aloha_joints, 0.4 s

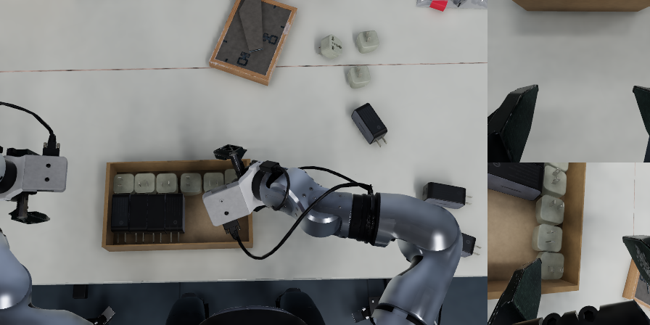R joints -81 -48 75 -21 12 33 30, 303 34 108, 39 57 -72, 72 30 63, 73. L joints -92 80 -104 52 -40 -30 -87, 274 318 113, 1 -26 -97, -100 -1 0, 72. Camera 54 11 917, 31 -1 -95, -2 -100 0
[-1.604, 1.388, -1.820, 0.909, -0.704, -0.528, -1.521, 0.88, -1.418, -0.840, 1.312, -0.371, 0.205, 0.580, 0.516, 0.89]

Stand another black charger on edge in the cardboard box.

[-1.604, 1.388, -1.820, 0.909, -0.704, -0.528, -1.521, 0.88, -1.338, -1.049, 1.409, -0.387, -0.158, 0.314, 0.374, 0.88]
